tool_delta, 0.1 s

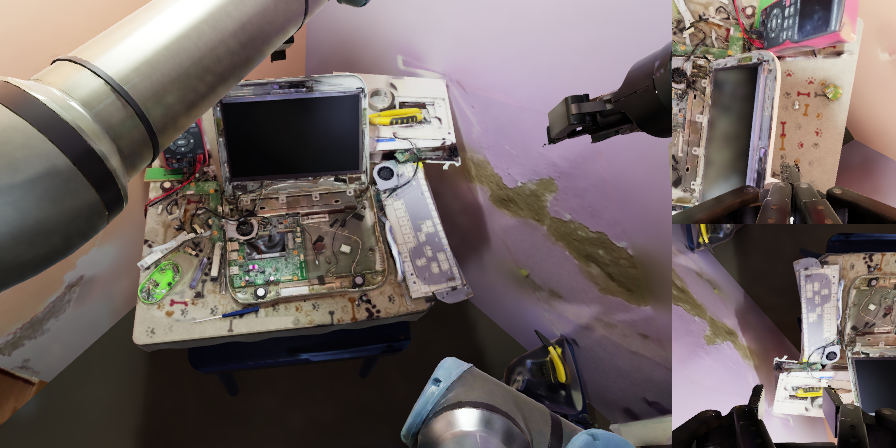R 303 407 332, -6 93 38, -99 0 -14, 50. L -50 548 577, 0 100 0, -26 0 97, 1. Camera 767, 7 89 45, 100 -8 0

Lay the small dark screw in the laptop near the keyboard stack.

R500500500500500500499 L501512501500500500499
